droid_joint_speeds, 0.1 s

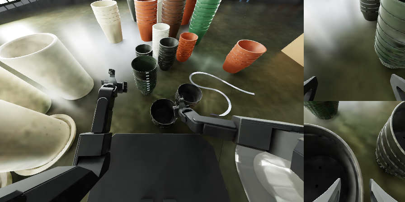R joints -28 38 84 -101 -61 -52 12, 492 -147 206, 69 18 -71, 25 -97 0, 40. L joints 8 -9 0 96 1 -1 -46, 612 263 330, 85 7 -52, 0 -99 -14, 99. Torso joints 323. Base. Camera 218 24 768, 50 1 -86, 1 -100 -1

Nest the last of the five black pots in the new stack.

[0.00, 0.00, 0.00, 0.01, 0.00, 0.01, 0.01, 1.00, 0.00, 0.00, 0.00, 0.00, 0.00, 0.00, 0.00, 0.01, 0.000, 0.000, 0.000, 0.00]
